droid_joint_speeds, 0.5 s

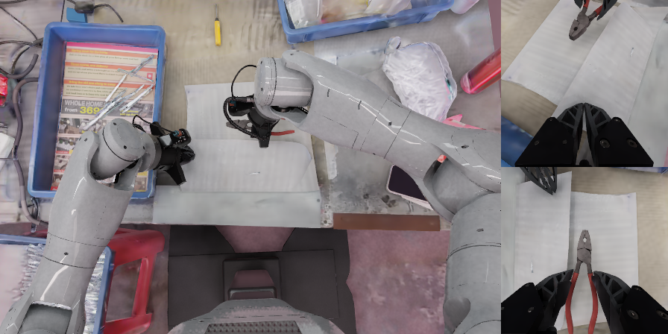R joints -34 -64 9 -83 6 49 52, 416 -18 75, 6 20 -98, 100 -2 5, 34. L joints 92 -62 -75 -101 31 38 -68, 355 143 41, 19 -40 -90, -90 -43 0, 0. Camera 147 1 866, 21 0 -98, -2 -100 0

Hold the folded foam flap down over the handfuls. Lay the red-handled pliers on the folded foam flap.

[-0.12, 0.11, 0.02, -0.31, -0.04, 0.16, -0.17, 1.00, 0.00, 0.00, 0.00, 0.00, 0.00, 0.00, 0.00, 1.00]
